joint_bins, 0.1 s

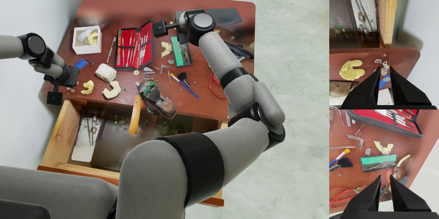R joints -41 36 -38 -92 -34 14 -68, 592 -159 103, 33 14 -93, 90 25 36, 22. L joints -82 38 -107 -78 -49 -32 -34, 411 244 19, 13 18 -98, -1 98 18, 23. Camera 30 -182 747, 40 8 -92, 12 -99 -4

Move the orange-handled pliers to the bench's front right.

127 126 131 138 126 117 130 61 126 127 125 128 130 128 129 74
